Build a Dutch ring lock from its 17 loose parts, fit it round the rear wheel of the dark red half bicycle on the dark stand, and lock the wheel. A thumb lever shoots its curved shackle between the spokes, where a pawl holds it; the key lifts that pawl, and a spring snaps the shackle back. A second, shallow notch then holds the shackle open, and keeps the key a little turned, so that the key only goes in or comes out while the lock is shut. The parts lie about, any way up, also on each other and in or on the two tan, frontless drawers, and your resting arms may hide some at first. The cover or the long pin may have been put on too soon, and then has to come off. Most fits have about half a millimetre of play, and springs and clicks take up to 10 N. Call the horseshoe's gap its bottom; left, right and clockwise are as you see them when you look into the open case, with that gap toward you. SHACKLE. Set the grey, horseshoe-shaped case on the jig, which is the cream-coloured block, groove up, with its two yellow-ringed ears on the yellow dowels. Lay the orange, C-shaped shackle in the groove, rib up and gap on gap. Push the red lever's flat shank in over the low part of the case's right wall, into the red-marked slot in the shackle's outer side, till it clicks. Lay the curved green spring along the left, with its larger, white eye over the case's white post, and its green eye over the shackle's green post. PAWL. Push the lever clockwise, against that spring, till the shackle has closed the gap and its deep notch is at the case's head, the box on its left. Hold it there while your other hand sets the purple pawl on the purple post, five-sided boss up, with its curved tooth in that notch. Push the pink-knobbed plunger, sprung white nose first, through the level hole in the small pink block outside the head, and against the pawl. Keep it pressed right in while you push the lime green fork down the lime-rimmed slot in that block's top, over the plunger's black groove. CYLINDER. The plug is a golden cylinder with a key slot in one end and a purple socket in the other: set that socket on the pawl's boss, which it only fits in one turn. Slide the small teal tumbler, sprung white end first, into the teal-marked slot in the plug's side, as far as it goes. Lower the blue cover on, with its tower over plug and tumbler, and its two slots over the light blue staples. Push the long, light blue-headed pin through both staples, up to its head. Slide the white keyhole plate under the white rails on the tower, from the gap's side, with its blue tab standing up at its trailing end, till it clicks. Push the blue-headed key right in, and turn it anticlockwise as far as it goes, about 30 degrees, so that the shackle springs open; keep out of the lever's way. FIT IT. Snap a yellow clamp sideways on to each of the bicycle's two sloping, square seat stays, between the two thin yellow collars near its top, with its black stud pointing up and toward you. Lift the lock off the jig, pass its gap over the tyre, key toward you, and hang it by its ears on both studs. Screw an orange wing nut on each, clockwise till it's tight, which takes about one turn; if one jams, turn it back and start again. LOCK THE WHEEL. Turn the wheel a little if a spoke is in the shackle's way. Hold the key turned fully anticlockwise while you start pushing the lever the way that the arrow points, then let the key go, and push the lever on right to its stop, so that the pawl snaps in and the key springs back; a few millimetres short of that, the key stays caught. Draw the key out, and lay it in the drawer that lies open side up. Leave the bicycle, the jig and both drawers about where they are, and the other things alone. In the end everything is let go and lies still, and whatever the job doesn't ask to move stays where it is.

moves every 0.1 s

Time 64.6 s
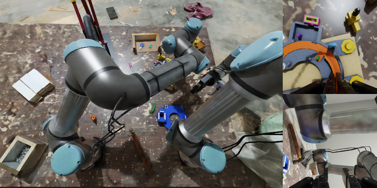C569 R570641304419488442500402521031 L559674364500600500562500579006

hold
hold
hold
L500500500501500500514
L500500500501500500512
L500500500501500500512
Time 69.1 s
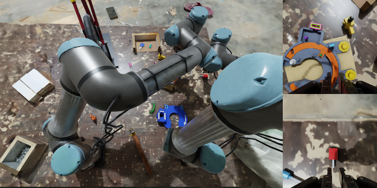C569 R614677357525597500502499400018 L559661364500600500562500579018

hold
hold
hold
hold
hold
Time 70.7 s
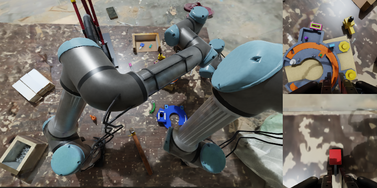C569 R617692358525597501502501400018 L559661364500600500562500579018

R502510500
R501506500
R500504500
R500502500
hold
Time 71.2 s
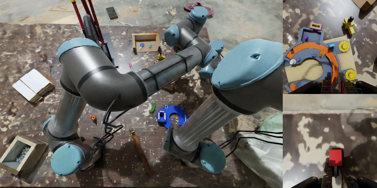C569 R617694357525597501502501400018 L559661364500600500562500579018

hold
hold
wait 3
R500500500500501500482
R500500500500501500482
R500500500500501500482
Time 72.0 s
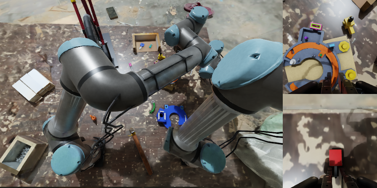C569 R617694357525597501502500400011 L559661364500600500562500579018

hold
R500500500500500499495
R500500500500500499495
R500500500500500500495
hold
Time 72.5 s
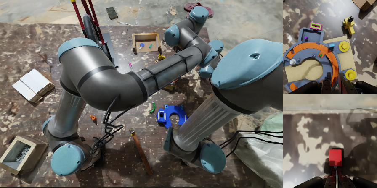C569 R617694358526597501501500400005 L559661364500600500562500579018

hold
hold
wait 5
R500493499 L500496500498497499514
R500486499 L500493500496495499514
R499474499 L499484501492489498514
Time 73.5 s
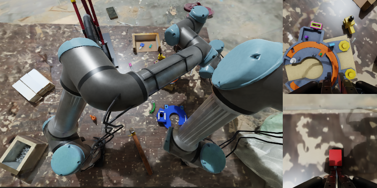C569 R617693357525597500501500400005 L560661364501600498560501580024

R499464500501499499495 L498477503489484497514
R496462499502499497495 L497466504483476496500
R493463498504499496495 L497457505479470495500
R485465495509497493495 L497451505476465494500
R477468492514496491495 L497447506474463494500
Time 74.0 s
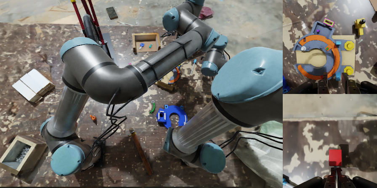C569 R615683357528596504503503400005 L559651365508598482539513591032

R466464492521493489495 L497450505476465494500
R456461492527491488495 L497455505478468495500
R440456493535487488495 L497464504482475496500
R427452494541484488495 L498472503486481497500
R415451495546484490495 L498482502491488498500
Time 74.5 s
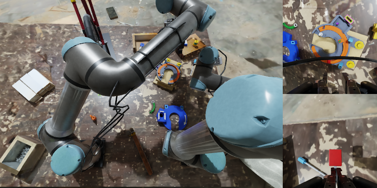C569 R601671355536586535514532406005 L559638366521592466512532594032

R406451495549485493495 L498489502495493499500
R405453498549488496495 L499494501497496499500
R406455501548491499495 L499497501
R412462507545494500495
R418467512542497502495
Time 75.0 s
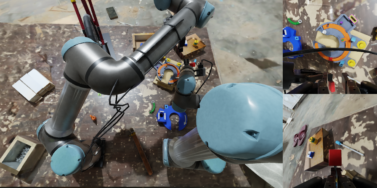C569 R574658356533556576527571435005 L559636367524590464508535593032

R428477515536498502495
R436485517532500502495
R450492515524500502495
R461496512518500502495
R475499508512500501495
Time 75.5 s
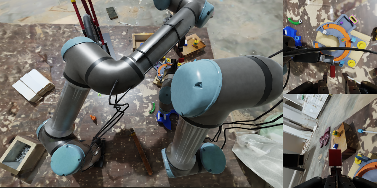C569 R556653360531532589526588460005 L558636367524590464507535593032

R485500505507500501495
R492500502504500501495
R496500501
R498500500
hold
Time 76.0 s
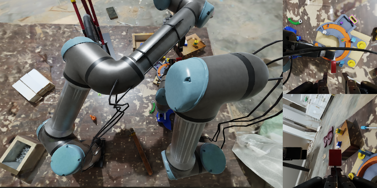C569 R553653361531528591525590464005 L558636367524590464507535593032

hold
hold
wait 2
L501507497
L503513495
L506525489
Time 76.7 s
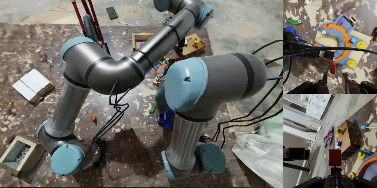C569 R553653361531528591525590464005 L559638366524590464508535593032

L508533485
L509536484
L509537484
L508531486
L506525488
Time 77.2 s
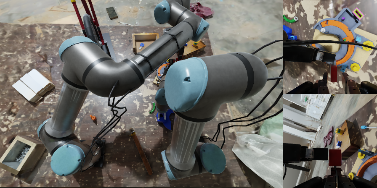C569 R553653361531528591525590464005 L561648362524590464508535593032

L505519490
L504515492
L503510494
L502505496
L501502498
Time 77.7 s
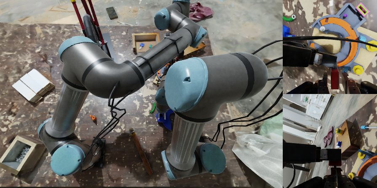C569 R553653361531528591525590464005 L562653360524590464508535593032

hold
hold
hold
L500498499
hold
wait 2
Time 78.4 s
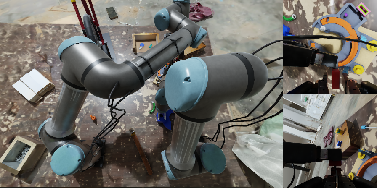C569 R553653361531528591525590464005 L563653360524590464508535593032

hold
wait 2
L500501500501500500468
L500501500501500500468
L500500500501500500468
hold
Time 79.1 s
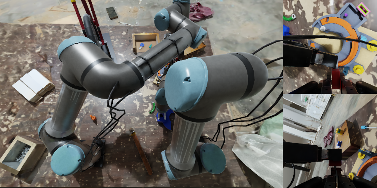C569 R553653361531528591525590464005 L563653360524590465508534594016

L500500501500500500481
L500500500500500500485
L500500500500500500485
L500500500500500500485
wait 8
R500500500500500500514
R500500500500500500514
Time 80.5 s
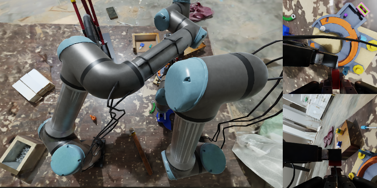C569 R553653361531528591525590464005 L563653360524590465508534594015

R500500500500500500514
R500500500500500500514
hold
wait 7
R498498496
R497497491
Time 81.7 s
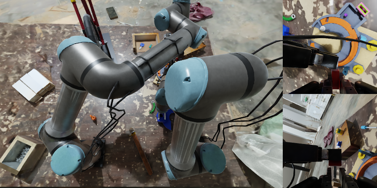C569 R553653361531528591525590464019 L563653360524590465508534594015

R494494483
R491492476
R489490471
R488490468
R490491471
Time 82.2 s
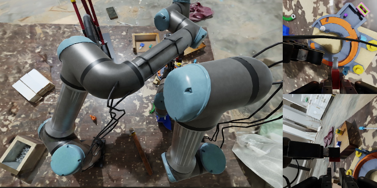C569 R551651354531528591525590464019 L563653360524590465508534594015

R491492475
R494495482
R496497489
R498498493
R499499497
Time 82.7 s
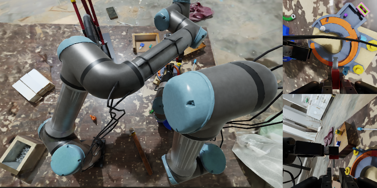C569 R549650349531528591525590464019 L563653360524590465508534594015

R500499498
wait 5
R500500495499500502500
R501499489498501503500
R503498479495501507500
R506498469492501510500
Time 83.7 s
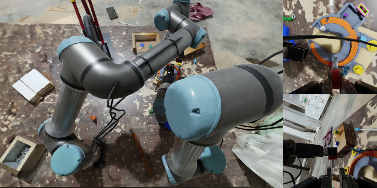C569 R549649346531530590522590462019 L563653360524590465508534594015

R512499465488502510500
R519501462485502510500
R528504466481502507500
R535506469477502505500
R546505476473501503500
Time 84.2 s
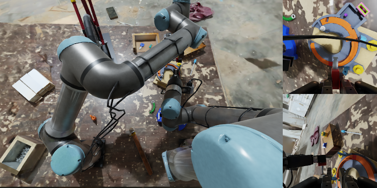C569 R556649337529547583514584447019 L563653360524590465508534594015

R555504481469500501500
R566496485465498501500
R573490486462497501500
R579481484460497506500
R584475479459498510500
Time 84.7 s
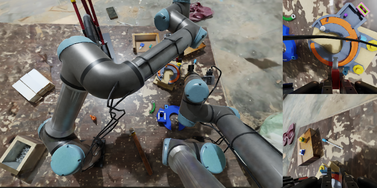C569 R575648333528574561514560421019 L563653360524590465508534594015

R587475473458500515500
R589476468457503519500
R587482465459505522500 L503503498502501501490
R583488465461507523500 L506506496503501502490
R571494468467506521500 L514512492507501505490
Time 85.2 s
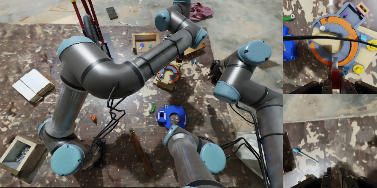C569 R601643325515596523504523403019 L563654360523591466508533594015

R561499472473506519500 L520518488510502507490
R546501478480504515500 L530526483516502509490
R535502484485503511500 L537533478520503512490
R523502490491502507500 L542537475523503513490
R514502494495501504500 L545540473524503514490
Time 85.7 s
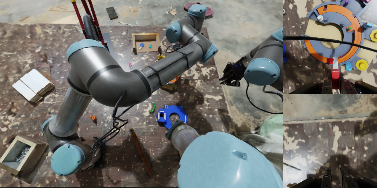C569 R614644319501600502498502400019 L572662354513597481508519598015

R508501497497500502500 L541539476522503513490
R505501499 L537538478519502511490
R503500500 L527538484514502508490
R502500500 L518537489510501506490
L511533493506501504490
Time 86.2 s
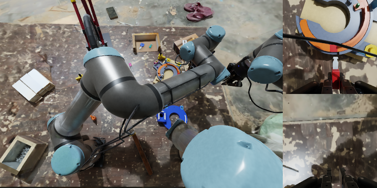C569 R616644318500600500498500400019 L582672349502600498509501600015

L506530496503500502490
L503522498
L501516499
L500510500
L499507500
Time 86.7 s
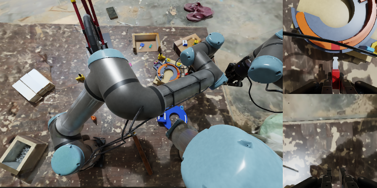C569 R616644319500600500498500400019 L584678348501600500509500600015

L499505500
L499504500
L499503500
L500502500
hold
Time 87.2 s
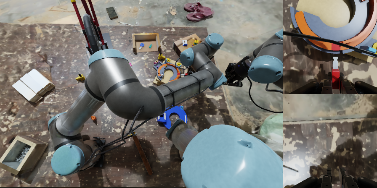C569 R616644319500600500498500400019 L583679348501600500509500600015

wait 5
L499499500
L497499500
L496499501
L495499501
L495499501
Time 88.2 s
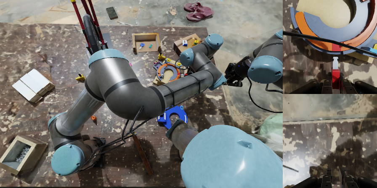C569 R616644319500600500498500400019 L583679348500600500509500600015

L494499502
L494499501
L494499501
L495499501
L496499501
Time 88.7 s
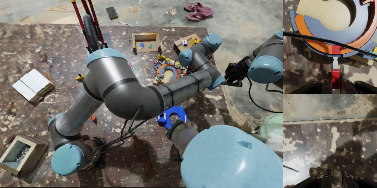C569 R616644319500600500498500400019 L582679348500600500509500600015

L496499502
L495499502
L495499502
L495499501
L495499501
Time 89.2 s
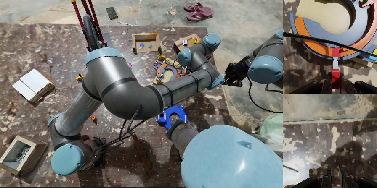C569 R616644319500600500498500400019 L580679348500600500509500600015

L496499501
L497499501
L498499501
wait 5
L498500500
L497500500
L496500500
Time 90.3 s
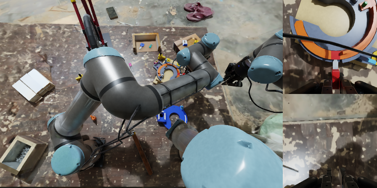C569 R616644318500600500498500400019 L579679349501600500509500600015

L497500500
L497500500
L497500500
L496501500
L496501500
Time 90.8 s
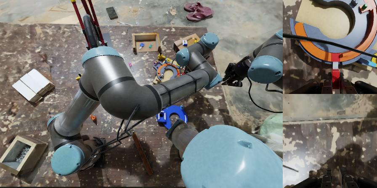C569 R616644318500600500498500400019 L578679349501600500509500600015

L497500500
L497500501
L496501501
L496501501
L496501501
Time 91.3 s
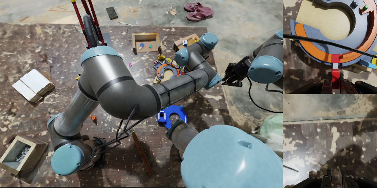C569 R616644318500600500498500400019 L577679349501600500509500600015

L496501501
L496501501
L495501501
L496501501
L497501500
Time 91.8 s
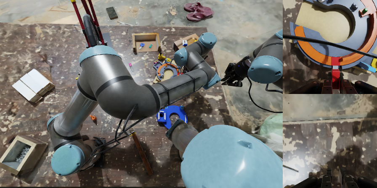C569 R616644318500600500498500400019 L576679349501600500509500600015

L498501500
L498501500
L498501500
L498501500
L498501500
L498501500
L498501500
L498501500
L498501500
L498501500
L498501500
L498501500
L498501500
L498501500
L499501501500498501490
L499501502
L499501503500496501490
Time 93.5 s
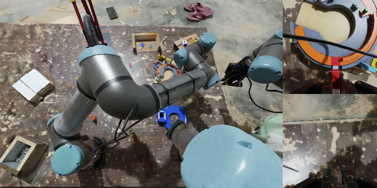C569 R616644319500600500498500400019 L576679349501600500508499600015

L499501504500496501490
L499502504500496500490
L500502505500496500490
L500502505500496500490
L500501506500496500490
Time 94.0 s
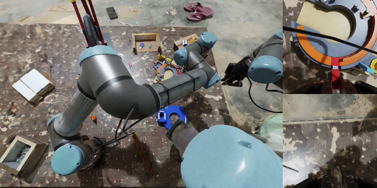C569 R616644319500600500498500400019 L576679350501600500504500600015

L500501506500495500490
L500501505500496500490
L500502504500497500490
L500502502
L500502502
